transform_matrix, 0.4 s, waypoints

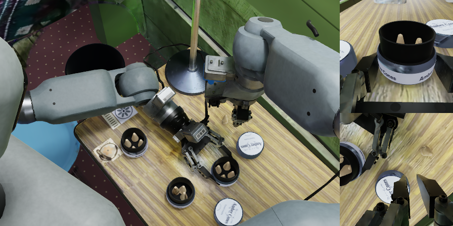R 461 -132 71, 0 -1 -100, 89 45 0, 16. L 360 -171 14, -16 -95 -27, -98 17 -1, 62. Camera 22 -237 960, 37 25 -89, 55 -83 0
right matrix: -0.454 0.891 0.000 0.461 0.891 0.454 -0.007 -0.132 -0.006 -0.003 -1.000 0.071; gripper: 0.016
left matrix: -0.053 -0.985 -0.165 0.360 -0.264 0.173 -0.949 -0.171 0.963 -0.007 -0.269 0.014; gripper: 0.062

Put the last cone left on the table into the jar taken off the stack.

right matrix: -0.305 0.952 0.001 0.482 0.952 0.305 -0.001 -0.108 -0.002 0.000 -1.000 0.062
left matrix: -0.053 -0.985 -0.164 0.360 -0.265 0.173 -0.949 -0.171 0.963 -0.007 -0.270 0.014; gripper: 0.055
